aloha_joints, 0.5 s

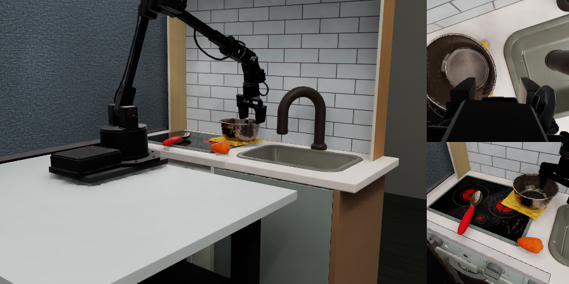R joints -18 19 10 7 53 -5, 348 -103 85, 17 2 -98, -28 -96 -7, 54. Camera -651 -768 247, 77 61 -19, 62 -78 0
[-0.317, 0.337, 0.171, 0.121, 0.931, -0.093, 1.00]

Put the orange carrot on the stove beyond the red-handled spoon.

[-0.324, 0.184, 0.371, 0.034, 0.953, 0.699, 1.00]
